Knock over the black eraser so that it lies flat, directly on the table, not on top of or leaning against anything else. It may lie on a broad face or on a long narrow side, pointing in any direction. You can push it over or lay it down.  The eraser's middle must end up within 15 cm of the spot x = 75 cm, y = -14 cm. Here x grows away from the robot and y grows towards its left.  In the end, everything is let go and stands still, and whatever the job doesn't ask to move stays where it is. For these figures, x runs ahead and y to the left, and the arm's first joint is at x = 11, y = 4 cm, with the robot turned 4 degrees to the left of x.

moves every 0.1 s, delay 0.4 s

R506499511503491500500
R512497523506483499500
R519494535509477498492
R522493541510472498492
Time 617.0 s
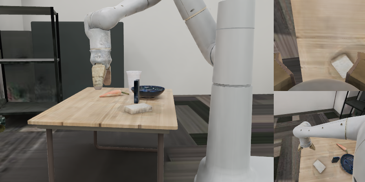C511 R466554497506600497491498400128e533437547

R524493544510471496490
R525493544511472494494
R525493544510473493492
R524493544510472492494
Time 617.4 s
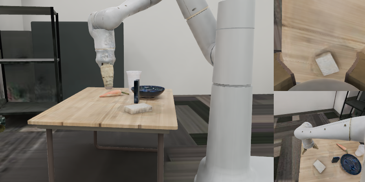C511 R473552510507599511526509404122e537435548

R524492546510473491492
R525492544510473490494
R525493545510474488492
R525493544510474487494
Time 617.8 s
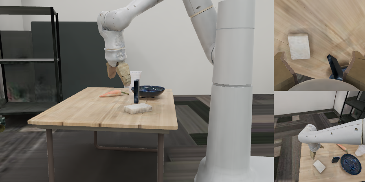C511 R483550529508595530566517427111e545431551

R521494539509478488493
R519494534508481488495
R513496523506487491500
R508497515504493495500
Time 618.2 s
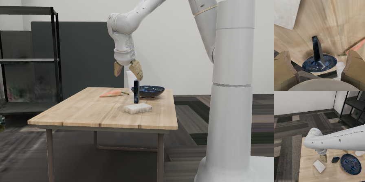C511 R493548548508588547592511463102e552429552

R503498507502497498500
R502499503
hold
hold
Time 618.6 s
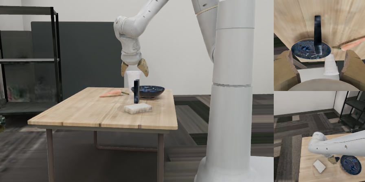C511 R499546558509582556599500484097e556427553

hold
R501509505500500500494
R501520510499500500494
R503528513499501500491
R504530514500501500493
R504523510500500499494
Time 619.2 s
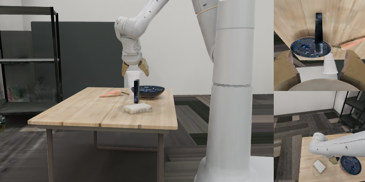C511 R499547559508582557599501485095e555428553

R503514507
R501507503500500499460
R501503501500501500460
R500501500500500500460
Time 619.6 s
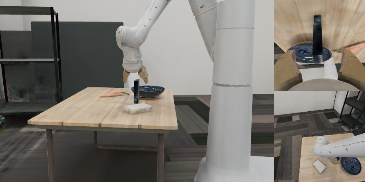C511 R500557564509582556599501484085e552430555

R500500500500500500460
R500500500500500500462
R500501500500500500475
R500501500500500500475
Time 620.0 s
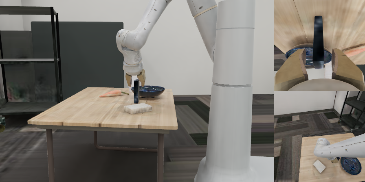C511 R500559564509582556599500484038e550431555

R500500500500500500475
hold
hold
hold
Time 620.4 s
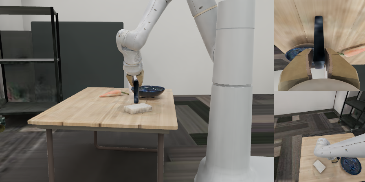C511 R500559565509582556599500484025e553430556

hold
R496492500497501505490
R493483500493503510490
R488482502488506516490
R481486501485507521490
R481490503483508521490
R480494504482509520490
R480498505481510519490
R479501504480509518490
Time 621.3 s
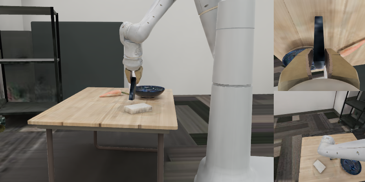C511 R494554564493591541595518476025e564427558

R480504505479509516490
R480506506478509515490
R480509506477509513490
R481512506476509512490
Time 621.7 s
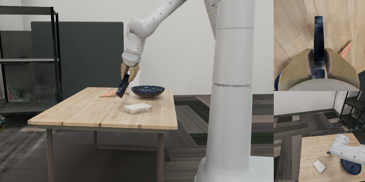C511 R484553563469594516583535457025e577427563

R480514505475508511490
R480516505474508510490
R480519504473507509490
R481522503472506509490
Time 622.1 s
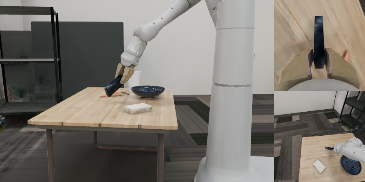C511 R474555563450586489570532436025e582435573

R484524503474505507490
R488525502477504505490
R493521501487503502490
R497517501495501500490
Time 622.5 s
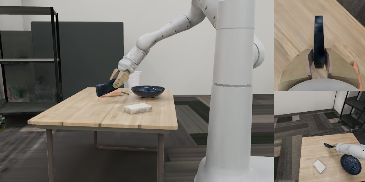C511 R465561564437569463561515422025e586457590

R498506500
R499502499
hold
hold
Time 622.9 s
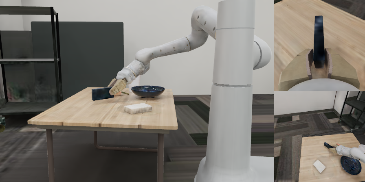C511 R462570565433558453558501419025e589478601

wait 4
R500501500
R500503500
R500504500
R500505500
R499503501
R499503501
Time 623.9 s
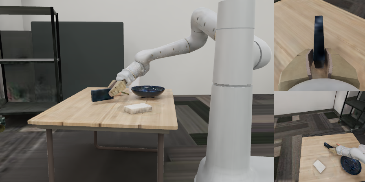C511 R461571564433557452558500419025e588480601

R500504501
R500505500
R500505501
R500504501
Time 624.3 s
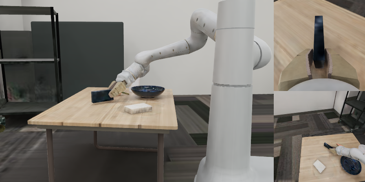C511 R461572564433557452559500419025e588481602

R500504501
R500504501
R500505501
R500506501
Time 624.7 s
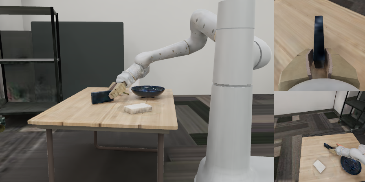C511 R461574564434557452559500419025e587482602

R500500500
R500500500
hold
hold
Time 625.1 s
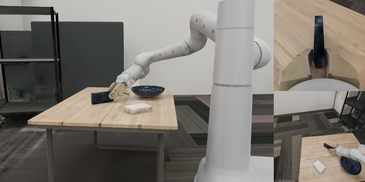C511 R461574564433557452558500419025e587482602

hold
R500501501500500500536
R500500501500500500536
R501500500500500500528
R501500500500500500509
R507488505500500500509
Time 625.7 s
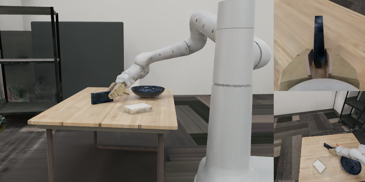C511 R461574564433557452558500419031e587483602

R514476510500500500508
R517460514500501501515
R518451514500500501512
R515451512500500501515
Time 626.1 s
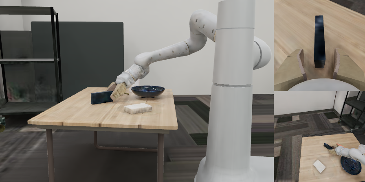C511 R462573565434557452559500419063e590481601

R510455511501501501510
R506469506501501500508
R503479504
R501490500
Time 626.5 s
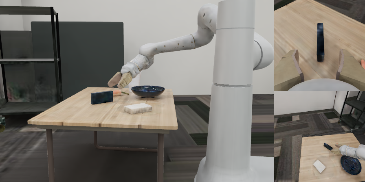C511 R469556570434557452559500419081e599473599

R500495500
R499498500
R499498500
hold
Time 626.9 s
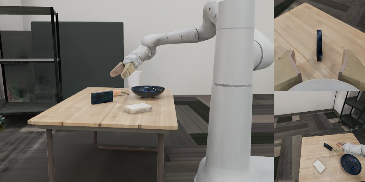C511 R471548572433558453558501419089e603467596

hold
hold
hold
hold
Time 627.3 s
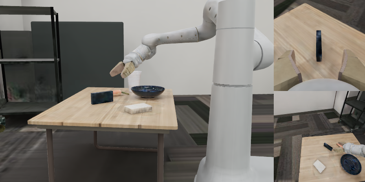C511 R471547572433558453558501419089e603467596

hold
hold
hold
hold
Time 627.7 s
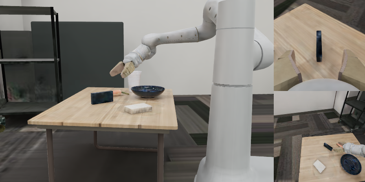C511 R471547572433557453558501419089e603467596

hold
hold
hold
hold
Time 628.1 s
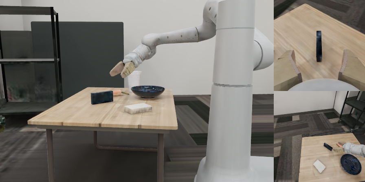C511 R471547572433557453558501419089e603467596

done
